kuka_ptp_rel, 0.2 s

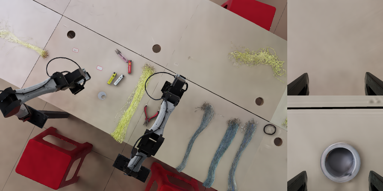R joints 0 129 103 -42 0 0, 525 -340 50, 38 0 -93, 0 -100 0, 71. L joints -32 101 67 -47 -1 -4, 291 160 56, 13 -6 -99, -47 -88 -1, 65. Camera 290 -242 1523, 8 2 -100, 46 -89 2

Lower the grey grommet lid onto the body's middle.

R: PTP_REL {A1 2.67, A2 -3.19, A3 -3.29, A4 -0.56, A5 0.15, A6 -0.54}
R: GRIP(71.7)
L: PTP_REL {A1 4.55, A2 -3.46, A3 -2.49, A4 -0.68, A5 0.53, A6 0.61}
L: GRIP(66.1)
